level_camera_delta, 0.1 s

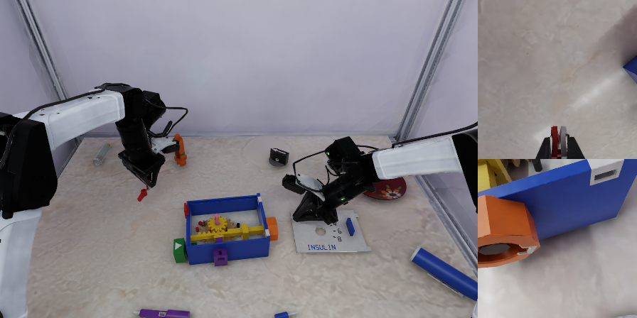R 145 610 504, -69 72 0, 12 12 99, 6. L -230 556 577, 5 100 3, 79 -2 -62, 11. Camera 665, 0 64 77, 100 0 0

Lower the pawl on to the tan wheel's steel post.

R514493518495515488501 L529456482501484500495
